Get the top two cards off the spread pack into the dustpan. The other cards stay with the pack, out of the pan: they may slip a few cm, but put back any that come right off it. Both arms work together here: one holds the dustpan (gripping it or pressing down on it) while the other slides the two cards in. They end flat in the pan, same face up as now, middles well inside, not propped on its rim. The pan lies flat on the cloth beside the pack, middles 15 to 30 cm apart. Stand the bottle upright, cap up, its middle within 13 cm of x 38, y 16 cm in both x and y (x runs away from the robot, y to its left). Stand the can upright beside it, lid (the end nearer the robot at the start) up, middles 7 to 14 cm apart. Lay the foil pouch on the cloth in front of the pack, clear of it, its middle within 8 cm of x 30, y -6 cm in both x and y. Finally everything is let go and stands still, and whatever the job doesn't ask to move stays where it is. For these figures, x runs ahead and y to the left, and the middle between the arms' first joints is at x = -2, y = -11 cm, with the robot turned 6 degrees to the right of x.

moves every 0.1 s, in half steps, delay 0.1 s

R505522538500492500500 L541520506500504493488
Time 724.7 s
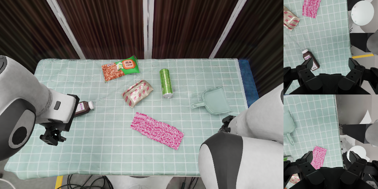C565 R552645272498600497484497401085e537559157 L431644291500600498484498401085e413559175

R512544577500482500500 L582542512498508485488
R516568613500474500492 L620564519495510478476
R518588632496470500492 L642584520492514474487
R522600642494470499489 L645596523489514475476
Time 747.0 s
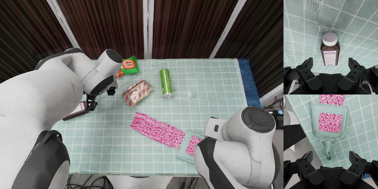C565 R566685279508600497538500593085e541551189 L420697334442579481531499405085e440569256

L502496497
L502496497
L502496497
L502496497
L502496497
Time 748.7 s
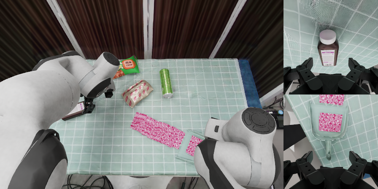C565 R566685278508600497538500593085e540551189 L416700332443579479532499405085e439569257

L455574501
L468558506
L478546510
L484534511
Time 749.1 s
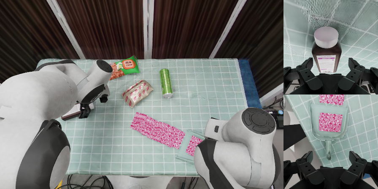C565 R566685278508600497538500593085e540551189 L409708329443579478534498406085e438572261

L487526513
L490522513
L490520513
L490520513
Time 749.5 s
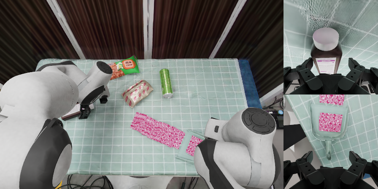C565 R566685278508600497538500593085e540551189 L409710329443579478534498406085e438573262

L490520513
L490520513
L490520513
L491518511
L493514508
L499506506
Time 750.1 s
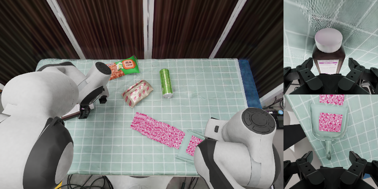C565 R566685278508600497538500593085e540551189 L408712330443580479534499406085e439574262

L503500507
L505496508
L505494508
L505494508
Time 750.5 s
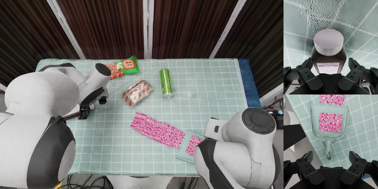C565 R566685278508600497538500593085e540551189 L407713330443580479534499406085e439574263

L505494508
L505494508
L503494507
L501494505
L499496502
hold
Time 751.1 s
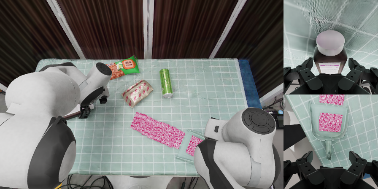C565 R566685278508600497538500593085e540551189 L408712331443580480533500406085e439574263

hold
hold
L498498499499498502460
L498498499499498502460
L498498499499498502460
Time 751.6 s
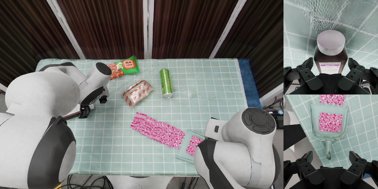C565 R566685278508600497538500593085e540551189 L408712331443580480533500406076e439574263

L499498497499498502460
L499498497499500502460
L499498497499500502460
L499498497497500501460
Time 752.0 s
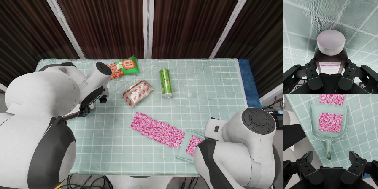C565 R566685278508600497538500593085e540551189 L408712331443580480533500406058e439574263

hold
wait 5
R480496518500518500500 L499478497500500496490
R462490536499536502500 L500458496503500490490
R442484554501554503500 L499442495508500475490
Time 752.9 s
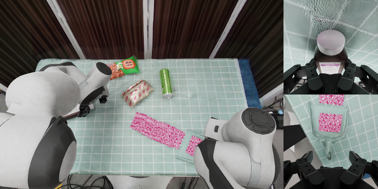C565 R565685279507600497540500591085e540551189 L407712331443579479534500406058e439574263

R429482567499564502500 L499428490514500457490
R420484573496568502500 L500422481518500443490
R416486578495568504500 L498422468522500434490
R409490581495568504493 L499424460523500432490
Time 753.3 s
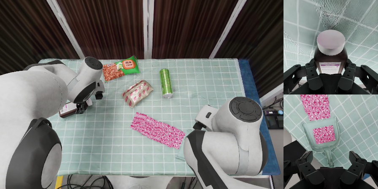C565 R556682287506600499565497576085e539551193 L406706333453587483533500406058e434569258

R405490583495568504493 L505428456525500431490
R403492584495570504483 L511432458526500434490
R401492587494570506490 L514436462528500435490
R401494587494570506480 L513440463528500438490
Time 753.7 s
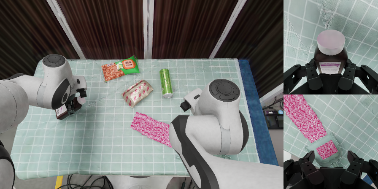C565 R544680298504600498586497550073e539552201 L404699330482598490534497406058e422560248

R399496589493570503490 L508442467529500440490
R399498589493570503480 L503444469531500441490
R398498588493570503489 L500446472531500444490
R401500587495570501479 L499448471533500445490
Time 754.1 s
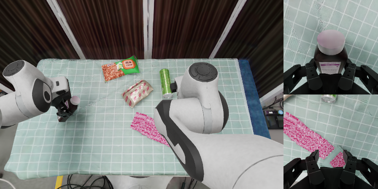C565 R531679311501600498598500518052e539553212 L404694326513599500534495406058e416557239

R403500586496568500489 L499452471530498446490
R408502587494568499480 L499456471529498445490
R410504586495568497490 L495458474529498445490
R416506585494568494480 L493464477529496445490
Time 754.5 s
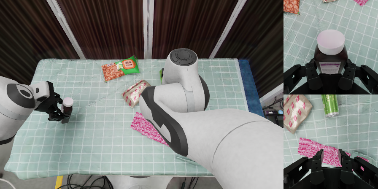C565 R516679322497600499599503484032e539557223 L404691323540591510533496406058e413555236

R419508584495568492489 L493470481529496445490
R422510582495566492479 L493480489529496445490
R426510579495566492489 L491494495528494447490
R433512576496568491485 L489516503523494458490
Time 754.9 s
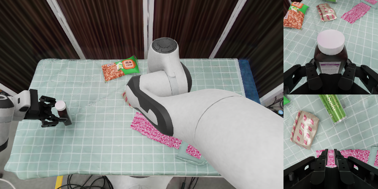C565 R504680333495600499588504452011e537562233 L404687318564574519532497405058e409556237

R437514574496568491494 L485532510519494469490
R442516568497568489495 L487528513512496484490
R445518565497568489500 L491516518510496492490
R452520560497568489500 L493502519509496496490
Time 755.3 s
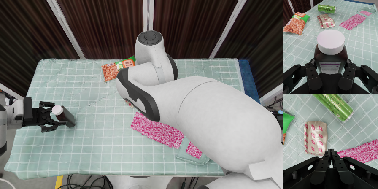C565 R493683342494600500566504425002e534568242 L403692316575563523532497405058e406559244

R455520555497566489500 L496488519509496496490
R463522550497566486499 L497484517511494497490
R466524545497566486499 L498486515509494496490
R473530537498552487499 L497488512508494498490
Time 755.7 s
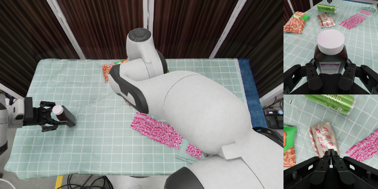C565 R487687349495600500538502408002e530573248 L403693317575562522531497405058e405561246

R478534533498536487499 L497488512508494498490
R488524523499520490499 L497488512508494498490
R494512517499512490499 L497488512508494498490
R499500513502506489499 L497488512508494498490
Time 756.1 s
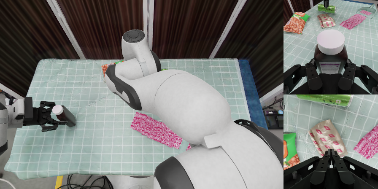C565 R483692352496600499522500402002e526578252 L403693318575562523531497405058e405561246

R500492512502506489499 L497490510508496498490
R499488509502504489499 L497490505505496499490
R499488506502504489499 L497492501
R499490506502504489499 L500494500
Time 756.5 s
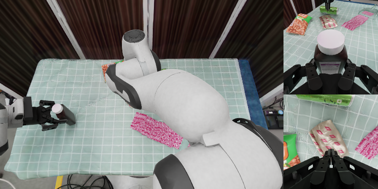C565 R483693353495600499521500402002e526579253 L403692319575561525533499406058e405561246

R500490504502504489499 L501494498
R500490504500504488499 L501494498
R500490504502504489499 L501494498
R500490504500504488499 L501494498
R500492504500504488499 L501494498
R500492504500504488499 L503494499
R500492504500504488499 L504494498
R500492504500504488499 L504494498
R500492504500504488499 L504494498
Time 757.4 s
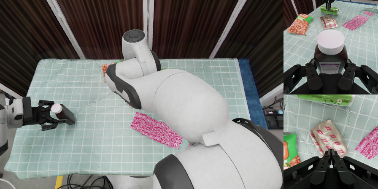C565 R483692353496600500521500402002e526579253 L402692319575561526534499406058e405561246

R498492503501504491499 L504494498
R498496503 L504494498
L504494498
R503502502 L504494498
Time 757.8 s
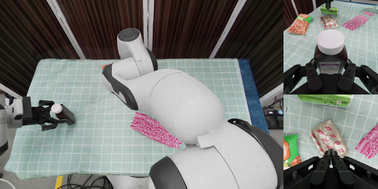C565 R483691353499600500520500402002e524579252 L402692319575561526534499406058e405561246

R506502501 L504494498
R506502501 L504494498
R504502500 L502496497
L503498495
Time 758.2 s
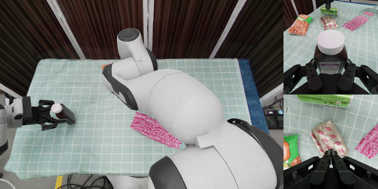C565 R483691353500600500519500402002e524579252 L402691319575561527534500406058e405560246

L503500495
L502500497
L502502497
hold
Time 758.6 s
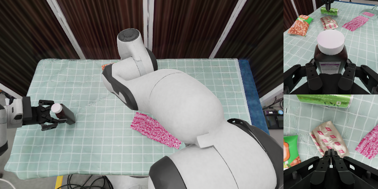C565 R483692353500600500519500402002e524580253 L403691319575560527534500406058e405560246

hold
R500524512 L499510497
R496550521 L499520497
R497574524 L499528497
R494590525 L499538497
R494586522 L498536499
R492572516 L496536500
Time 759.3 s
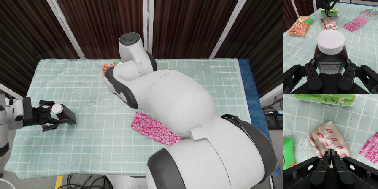C565 R484701355501600498519498402002e523584256 L403692319575559528534500406058e405560246

R492556514 L493532500
R493546512 L492530502
R495544509 L492528502498502503527
R493544508 L493526503498502503527
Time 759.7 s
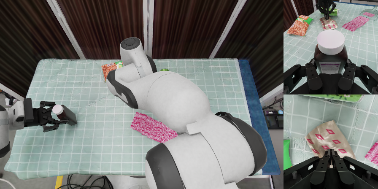C565 R484706356501600498519498402002e523588259 L403692318576559528534500406058e405561246

R494544506 L493526503498502503527
R494542506 L493528503496502502521
R494542506 L492528502496502502509
R494542506 L492528502
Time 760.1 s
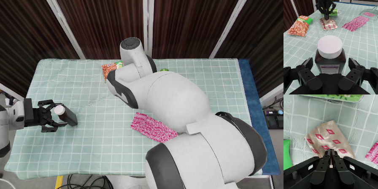C565 R484706356501600498519498402002e523588259 L404692319576559528534501406085e405561246

R494544506 L492528502
R494544506 L492528502
R494544506 L492528502
R494544506 L492528502
R494544506 L493526503
R494544506 L492520505
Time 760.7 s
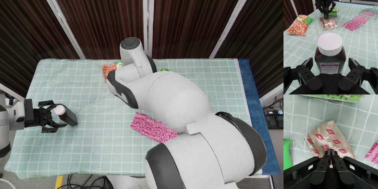C565 R484706356501600498519498402002e523588259 L403694318576559528534500406085e405561247

R494544506 L494512506
R494544506 L497502505
R481544493 L500498504
R469544481 L500496504
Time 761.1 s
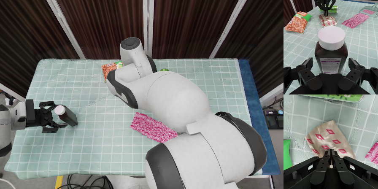C565 R484706356501600498519498402002e523588259 L403696318575560526533499406085e404563250

R453544469 L487486499
R441544455 L474474493
R427544435 L462464489
R419544418 L455456482
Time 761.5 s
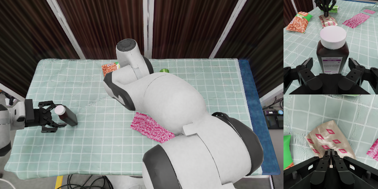C565 R479706355501600500519500402002e521588258 L401696319575560527534500406085e404562249

R411544397 L443438470498502503500
R403544378 L436424463496504507500
R401544363 L434404462492502516500
R404544353 L438392463489500522500
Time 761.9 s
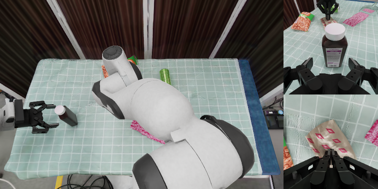C565 R467706348501600502519502402002e516587256 L392692317574562527534501406085e402561246

R411544346495498501499 L448382466487500525500
R500500500500500500499 L500500500500500500500
R500500500 L500500500500500500500
R516498512 L509528494
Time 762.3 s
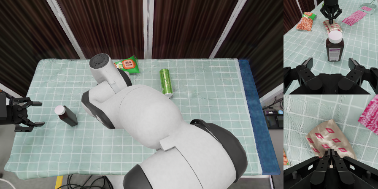C565 R458705342501600503519502402002e513585253 L385680316570567526533502406085e403557237

R514502508 L505528489
R508504502 L504510498
R503504499
L502492504
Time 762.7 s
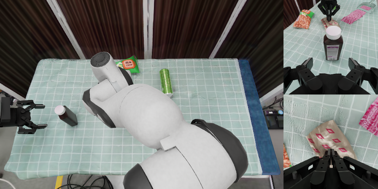C565 R460705344502600503518503402002e513585253 L386685314571567524532500405085e402558240

L502492504
L502494504
L502494504
R501514503496498502499 L502494504
R501526505495496504499 L502494504
R500536507492496505499 L502494504
R500546507491496506499 L503494502
R500544504492498505499 L502494501
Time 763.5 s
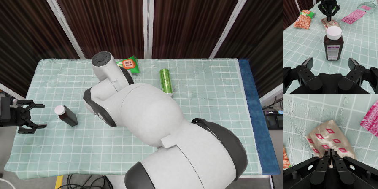C565 R460706344502600502519502402002e514586254 L386685315570567524532501405085e403558240

R499542502494498506499 L501496498
R493542489495500504499 L499496497
R485542475495500504499 L499496497
R479542461495500504499 L499496497
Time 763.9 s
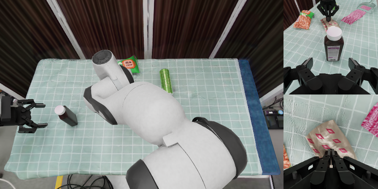C565 R460706345501600501520501402002e514587255 L386684315571567524532501405085e403558240

R472544446495500504499 L499496497
R462544428495500504499 L499496497
R453542408495500504499 L501496498
R446542385 L501496498
R444544365495502501499 L503496499
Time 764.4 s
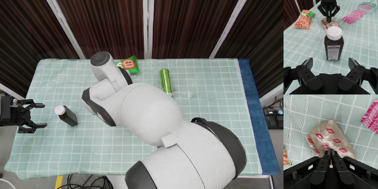C565 R457706342500600501521501402002e513586254 L386684315570567524532501405085e403558240

R446544353495504501499 L503496499
R451544349493504500499 L503496499
R459544347494504499499 L501496498
R467544347494504499499 L501496498
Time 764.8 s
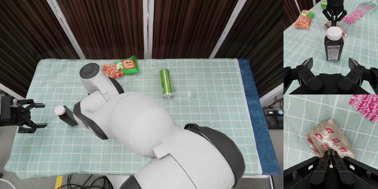C565 R449706331499600502522502402002e511582250 L386684315570567524532501405085e403558240

R500500500500500500499
R500500500
R508498510
R508500507
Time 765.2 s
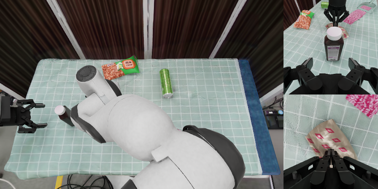C565 R447705330499600502522502402002e511581249 L386684315570567524532501405085e403558240

R505502503
R503502502
hold
hold
